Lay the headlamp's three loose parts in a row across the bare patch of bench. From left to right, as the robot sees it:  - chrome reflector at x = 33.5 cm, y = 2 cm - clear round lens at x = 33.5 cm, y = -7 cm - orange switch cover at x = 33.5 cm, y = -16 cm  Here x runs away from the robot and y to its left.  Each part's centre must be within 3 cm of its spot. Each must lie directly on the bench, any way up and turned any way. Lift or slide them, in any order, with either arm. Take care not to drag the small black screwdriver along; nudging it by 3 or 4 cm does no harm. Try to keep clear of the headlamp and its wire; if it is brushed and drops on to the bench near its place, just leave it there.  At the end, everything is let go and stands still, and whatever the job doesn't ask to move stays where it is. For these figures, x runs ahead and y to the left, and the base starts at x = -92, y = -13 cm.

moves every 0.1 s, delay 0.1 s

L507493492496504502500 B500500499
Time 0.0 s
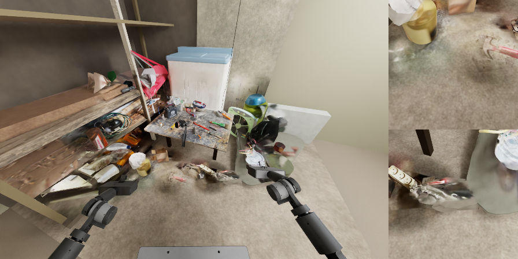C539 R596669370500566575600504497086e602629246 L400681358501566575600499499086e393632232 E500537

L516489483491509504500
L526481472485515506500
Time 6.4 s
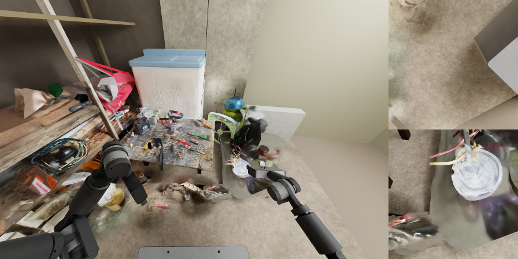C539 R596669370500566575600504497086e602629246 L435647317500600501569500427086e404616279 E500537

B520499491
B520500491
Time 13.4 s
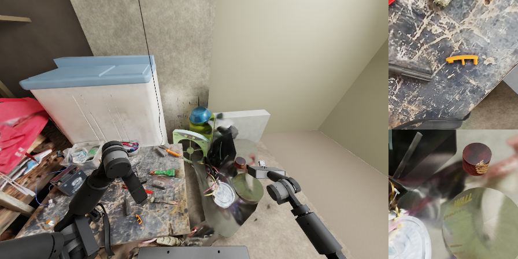C539 R596669370500566575600504497086e602629246 L435647317500600501569500427086e404616278 E500537

B510500496
B505500498
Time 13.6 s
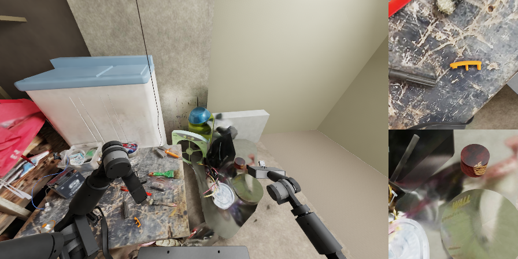C539 R596669370500566575600504497086e602629246 L435647317500600501569500427086e404616278 E500537

hold
hold
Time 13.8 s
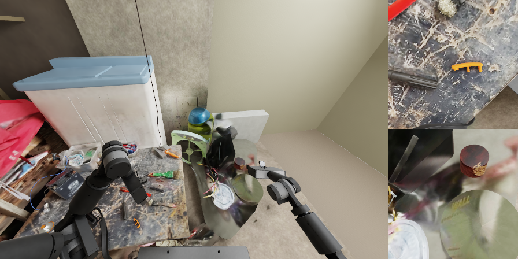C539 R596669370500566575600504497086e602629246 L435647317500600501569500427086e404616279 E500537

E580533
E580533
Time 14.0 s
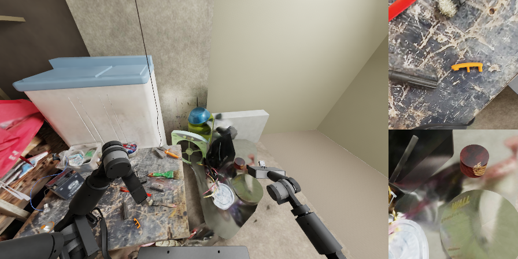C541 R606668362506566575599504489086e603628238 L442646321500600501563500422086e408615285 E504539

E537513
E505501
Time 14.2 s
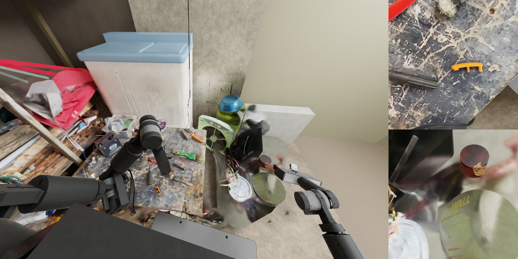C545 R629666338520566572595504470086e602627217 L461645330500600501547500412086e421613301 E515544

hold
hold
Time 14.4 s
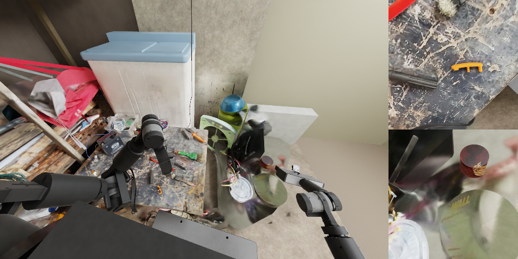C545 R630666337520566572595504469086e602627216 L462645330500600501546500411086e421613302 E516544

L495508495500500499483
L490516490500499499483
